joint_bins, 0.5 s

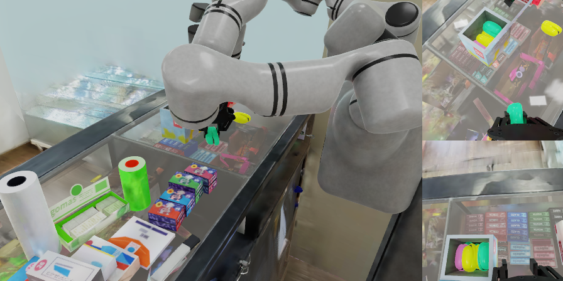R joints 83 72 -119 -74 -102 -90 238, 466 -86 119, 37 12 -92, 2 -99 -12, 41. L joints -64 -69 95 112 91 108 -203, 320 126 105, 24 -19 -95, -79 -61 -8, 24. Camera 9 683 463, 42 -75 -51, -87 -49 0

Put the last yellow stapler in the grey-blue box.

93 110 143 32 125 110 176 172 99 131 156 91 147 124 104 55
